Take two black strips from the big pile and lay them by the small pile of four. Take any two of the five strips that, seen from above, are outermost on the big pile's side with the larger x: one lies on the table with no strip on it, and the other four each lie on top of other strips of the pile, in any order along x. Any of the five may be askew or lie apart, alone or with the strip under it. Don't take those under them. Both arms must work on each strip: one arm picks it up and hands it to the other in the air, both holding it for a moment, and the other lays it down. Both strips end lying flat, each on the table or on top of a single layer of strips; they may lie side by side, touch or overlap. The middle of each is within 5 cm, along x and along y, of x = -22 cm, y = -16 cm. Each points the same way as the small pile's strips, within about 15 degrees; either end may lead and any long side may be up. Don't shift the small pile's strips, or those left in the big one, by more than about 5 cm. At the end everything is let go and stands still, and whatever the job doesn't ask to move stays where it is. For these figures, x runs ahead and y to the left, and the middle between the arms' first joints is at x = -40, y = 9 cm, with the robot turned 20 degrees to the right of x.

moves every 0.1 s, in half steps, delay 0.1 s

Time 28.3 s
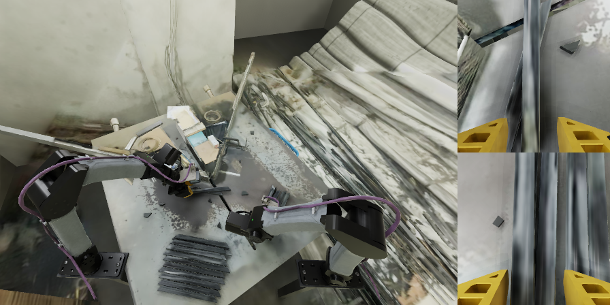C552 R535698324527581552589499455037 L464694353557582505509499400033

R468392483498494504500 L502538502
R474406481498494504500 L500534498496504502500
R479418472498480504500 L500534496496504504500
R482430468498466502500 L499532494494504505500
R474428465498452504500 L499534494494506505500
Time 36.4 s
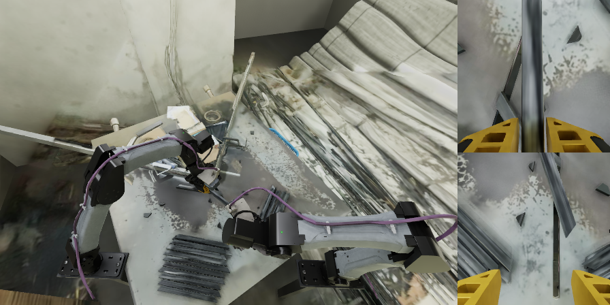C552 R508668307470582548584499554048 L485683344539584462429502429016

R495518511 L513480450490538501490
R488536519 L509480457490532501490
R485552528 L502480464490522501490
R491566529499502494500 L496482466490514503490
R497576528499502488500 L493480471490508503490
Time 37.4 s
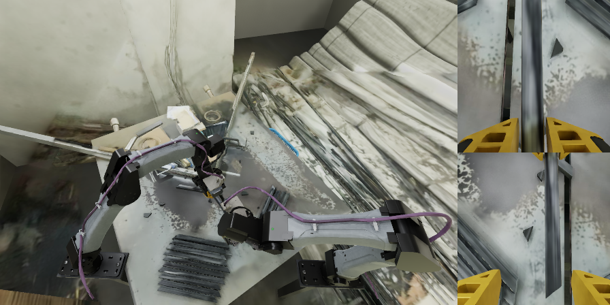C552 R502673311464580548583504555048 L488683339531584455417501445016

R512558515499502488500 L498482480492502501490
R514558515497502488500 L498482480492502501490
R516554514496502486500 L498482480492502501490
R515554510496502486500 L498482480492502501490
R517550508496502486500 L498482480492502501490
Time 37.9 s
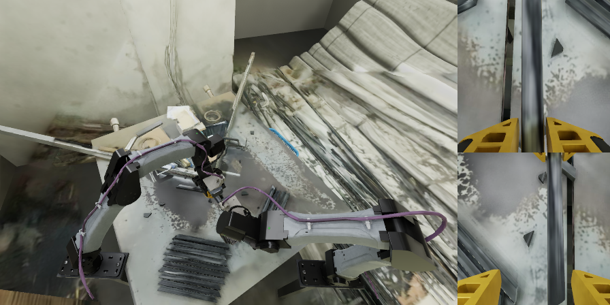C552 R501676313464580548583504556049 L488683339531583454416501445016

R519548508496504486500 L500484482492500501490
R519548508496504486500 L500484486494500501490
R521548508496504486500 L501484488
R521546508496504486500 L501484488
R521546508496504486500 L501484488
R521546506496504486500 L501486488
R521546506496504486500 L501486488
R521546508496504486500 L501486488
R521546508496504486500 L501486488
R521546508496504486500 L501486488
R521546506496504486500 L501486488
R521546506496504486500 L503486490
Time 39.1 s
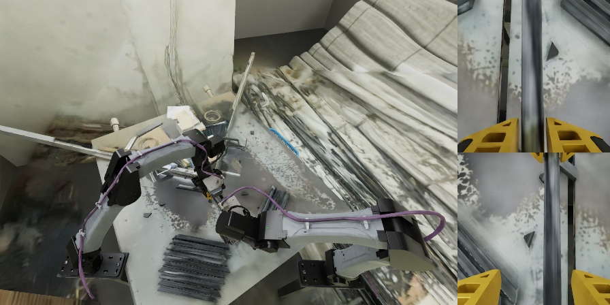C552 R501676313464580548583503556049 L488682338530583452416499446016

R519540504499504488500 L501488494
R515532504499502490500 L500492498
R515530504499502492500
R515530504499502492500
R515530504499502492500
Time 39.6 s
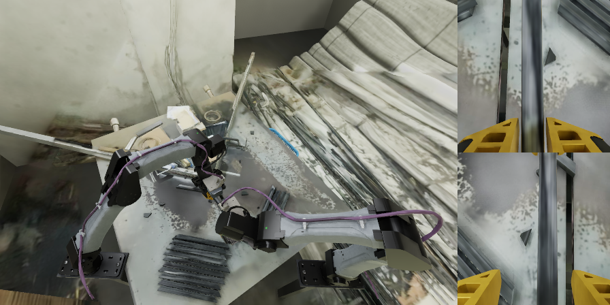C552 R501678313466581548583502555049 L488681337530582452416499446016

R515526504499502492500
R515526504499502492500
R515526504499502492500
R515526504499502490500
R515526504499502490500
R515526504499502492500
R515526504499502492500
R515528504499502490500
R515528504499502490500
R515530504499502492500
R515530504499502492500
R515530504499502490500
R515528504499502490500
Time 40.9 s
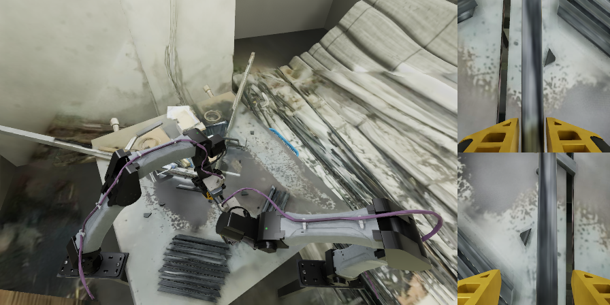C552 R501679313466581548583502556049 L488681337530582451416499446016

R515528504499502490500
R513528505499504492500
R513528505499502492500
R513528505499502490500
R515528504499502490500
R515528504499502490500
R515526504499502492500
R515526504499504492500
R515526504499502490500
R515526504499502492500
R515526504499504492500
R515526504499504492500
R515526504499504492500
R515526504499504490500
R515526504499504490500
R515524504499502492500
R513520505499502494500
R513520505499502494500
R511516505499502494500
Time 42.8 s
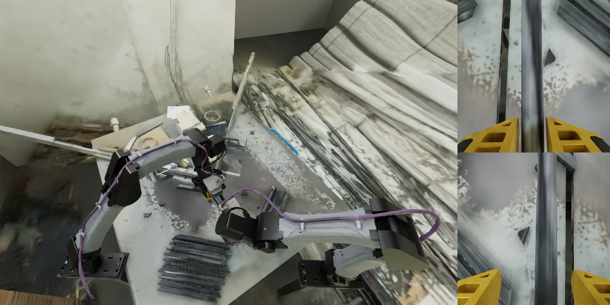C552 R502680313467581548583501555049 L488681337530582451416499446016

R511516505499502494500
R511516505499502494500
R511516505499502494500
R510516503
R510516503499502494460
R510516503499502494460
R510516503499502494476
R506514499498500496491 L506500501
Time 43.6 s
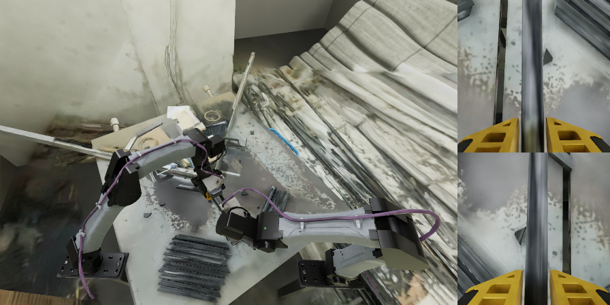C552 R502680313468581548584501555015 L487681336529582451416497446016

R506514499498502496491 L506500501
R506514499498502496491 L504500504
R506514499 L504500504
R506514499 L504500504
R506514499 L506500503
R506514499 L504500504
R506514499 L504500504
R506512499 L504498504
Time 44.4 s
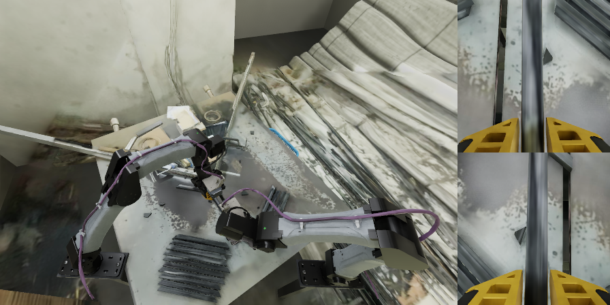C552 R502681313468582548584500555015 L487681336529582451416497446016

R506510499 L506498501
R506508499 L506496501
R506506499 L506496501
R508506499 L506494503
R508506499 L506494501
R508506497 L506494501
R508506497 L506494501
R508504497 L506494501
R508504497 L506494501
R508504497 L506494501
R508504497 L506494501
R508504499 L506494501
R508504497 L506494501
R508504497 L506494501
R508504497 L506494501
R508504497 L506494501
R508504497 L506494501
R506504497 L506494501
R506504497 L506494501
R504504500 L506494501502500496539
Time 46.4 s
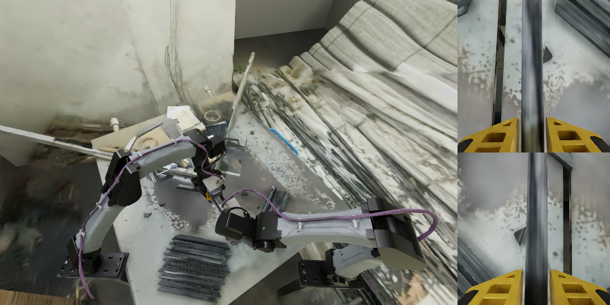C552 R502681314468581548584501554015 L487682336528583451416497446016

R504502500 L506494501502500496539
L504496502502500498527
R490484503505498506490 L498500504
R485478506505498508490 L494500505
R485478506505498508490 L494502505
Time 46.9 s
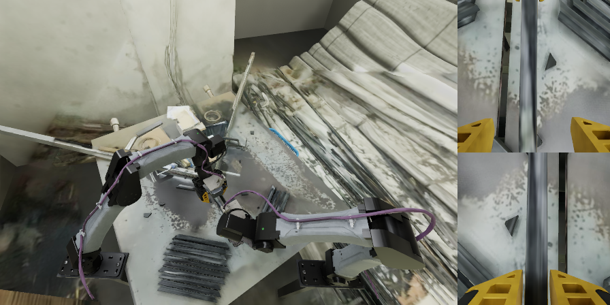C552 R505685313473584546584498554015 L489681336531580450416498445054

R485476506505498508490 L492502505504502504500
R485476506507498507490 L489478511504502504500
R485476506507498507490 L484452518506502503500
R485476508507498507490 L461438510505502506500
R485476506507498507490 L429446496497502512500
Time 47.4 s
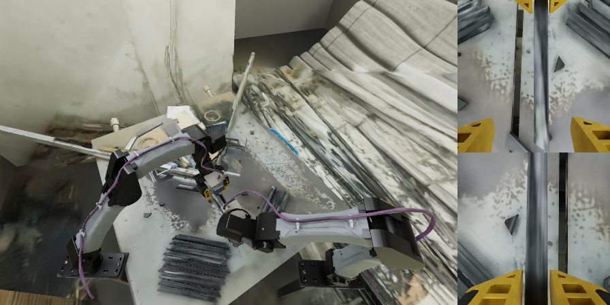C552 R505685313472585546584498554015 L492673338537581453416507445054

R485476506507498507490 L410462490494502519500
R489476511507508507490 L395458482498504514500
R494478517507516507490 L388456470501506510500
R494478519507516507490 L404466469503506510500
R499476528509528507490 L419474479505508506500
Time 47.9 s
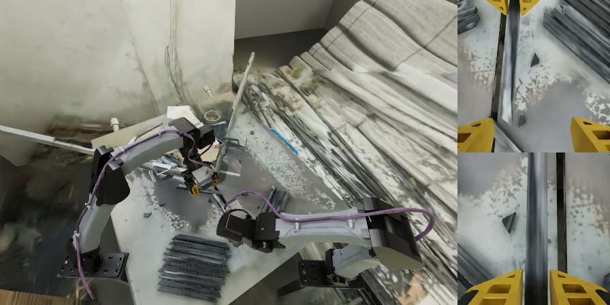C552 R506686312475586545586499550015 L477667335533580450418499443054

R504472540513542509490 L430486486507508505500
R509468547515552508490 L436498487505508508500
R508464551515556508490 L447496492507506505500
R510462553517558510490 L461492496509506505500
R512462553517560508490 L468494500509506505500
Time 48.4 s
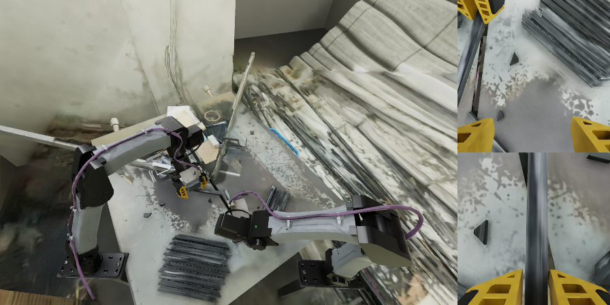C552 R510688317489586550597498525015 L471665333533579449417498444054

R518466550517560506490 L472498501509506505500
R520466550517560504490 L472498501509506505500
R521468548517558504490 L472498501509506505500
R523468548516558502490 L472498501509506505500
R525472545516558502490 L472498501509506505500
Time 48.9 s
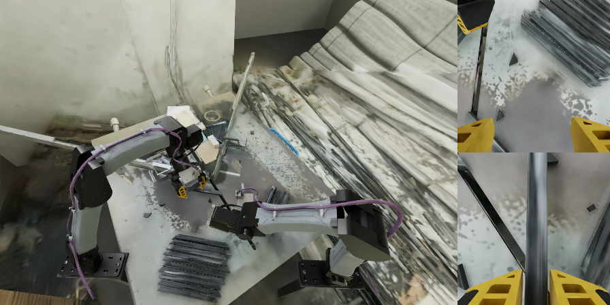C552 R515689323508586551599498488015 L471665333533579449417498444054

R525474545516556500490 L472498501509506505500
R525480543516556498490 L474500503509504505500
R525482539516554498490 L480502504507504505500
R522502538516538498490 L488504501503502506500
R520516532514522498490 L492506501
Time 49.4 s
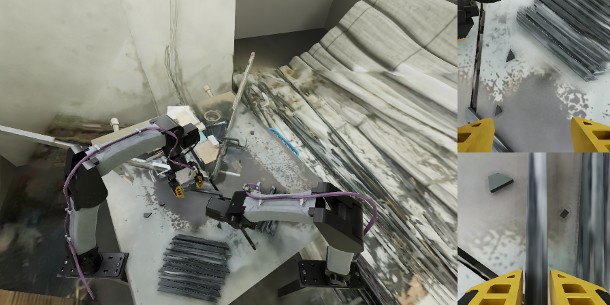C552 R520692329526585546589498454015 L468664333532581451416500446054

R516522530514508496490 L494506501
R507514525514502498490 L494504501
R495512525514498500490 L494504499
R487508524516496502490 L494504499
R486510522516496502490 L494504499
